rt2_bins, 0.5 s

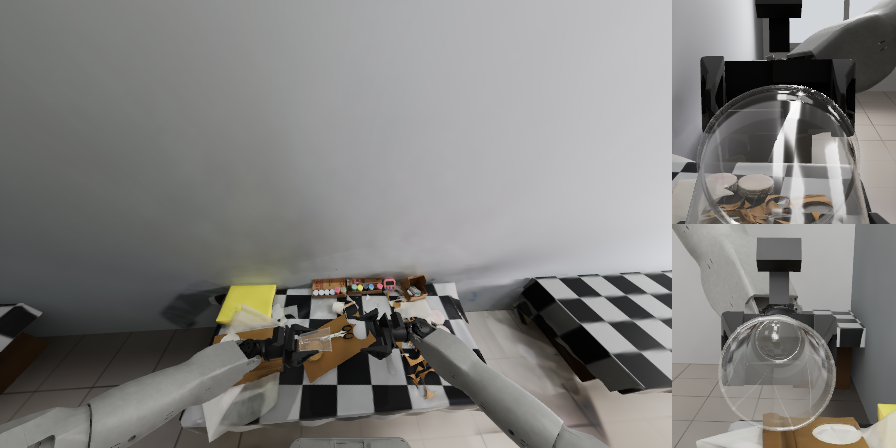R 394 -24 315, -10 97 20, 99 11 1, 88. L 374 125 307, 10 -98 14, -99 -10 -1, 56. Base. Camera 156 60 973, 77 0 -64, 0 -100 0

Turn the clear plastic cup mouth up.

0 114 180 126 130 131 129 18 128 128 128 128 128 128 95 128 128 128
